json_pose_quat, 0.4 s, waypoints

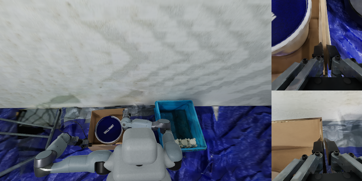R 561 94 239, 70 -1 -71, -1 -100 0, 7. L 209 430 257, -4 -65 -76, -100 3 3, 6. Camera -111 18 1650, 56 -2 -83, -5 -100 -1
{"right": {"position": [0.561, 0.094, 0.239], "rotation": [0.002, 0.925, -0.006, 0.380], "gripper": 0.007}, "left": {"position": [0.209, 0.430, 0.257], "rotation": [0.258, 0.656, -0.671, 0.230], "gripper": 0.006}}

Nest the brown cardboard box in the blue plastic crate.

{"right": {"position": [0.570, -0.022, 0.359], "rotation": [0.003, 0.924, -0.011, 0.383], "gripper": 0.000}, "left": {"position": [0.222, 0.315, 0.379], "rotation": [0.256, 0.650, -0.674, 0.241], "gripper": 0.000}}
